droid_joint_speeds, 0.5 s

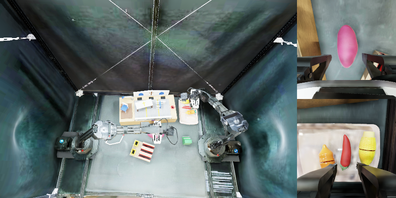R joints -71 5 24 10 58 -74, 321 -322 77, 0 14 -99, 100 -1 0, 33. L joints 6 35 -24 7 74 3, 80 -50 82, 12 -8 -99, -99 -1 -12, 64. Camera -198 29 1249, 43 -2 -90, 2 -100 3

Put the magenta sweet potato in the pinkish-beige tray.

[0.01, -0.01, 0.00, 0.00, 0.01, 0.00, 0.49, 0.20, -0.13, -0.10, -0.07, 0.22, 0.10, 0.00]
